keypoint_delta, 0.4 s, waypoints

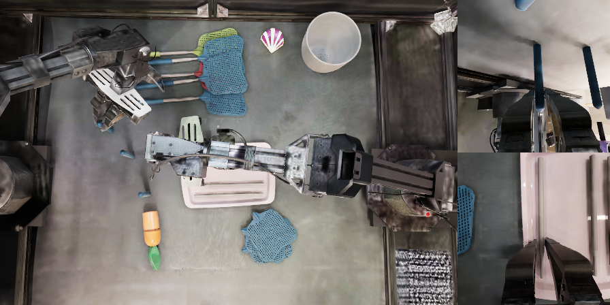R -7 837 75, 46 89 3, 3 2 -100, 7. L -250 776 136, -45 71 -54, 77 0 -64, 11. Camera 854, 4 99 10, 100 -4 0

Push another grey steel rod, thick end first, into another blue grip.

R502476490498499505502498519 L500467488497522537517523526
